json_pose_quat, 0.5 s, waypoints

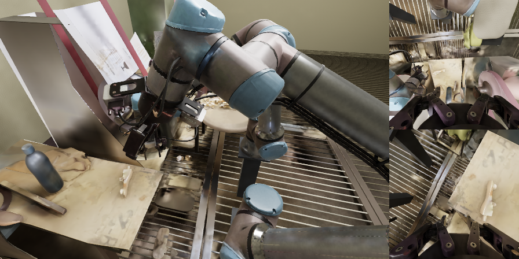R 465 36 99, 3 -5 -100, 87 50 0, 59. L 327 314 446, 47 1 -88, 2 100 2, 87. Camera 112 627 768, 20 -76 -62, -97 -24 -1
{"right": {"position": [0.465, 0.036, 0.099], "rotation": [0.026, 0.500, 0.865, -0.014], "gripper": 0.059}, "left": {"position": [0.327, 0.314, 0.446], "rotation": [0.240, 0.013, 0.971, 0.008], "gripper": 0.087}}

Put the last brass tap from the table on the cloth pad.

{"right": {"position": [0.578, 0.105, 0.070], "rotation": [0.000, 0.596, 0.803, -0.003]}, "left": {"position": [0.327, 0.314, 0.447], "gripper": 0.088}}
